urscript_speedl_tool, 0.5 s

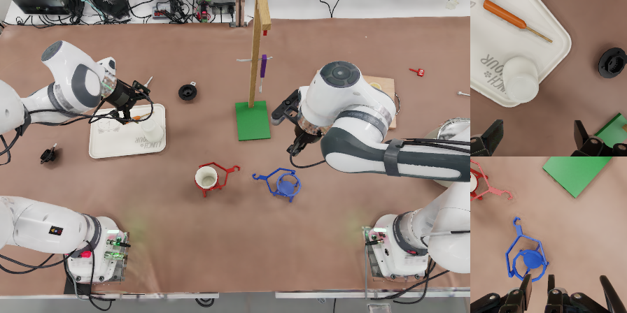R 184 785 323, -2 100 -3, 67 4 74, 21. L -332 869 501, 34 94 4, 60 -25 76, 80. Camera 1045, -1 93 36, 100 1 0

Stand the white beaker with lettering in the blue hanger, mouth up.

speedl(in_tool([0.001, -0.001, 0.000, -0.01, 0.00, 0.00]), a=5) # right
rq_move(193) # right
speedl(in_tool([0.006, -0.024, 0.028, 0.25, 0.23, 0.09]), a=5) # left
rq_move(12) # left
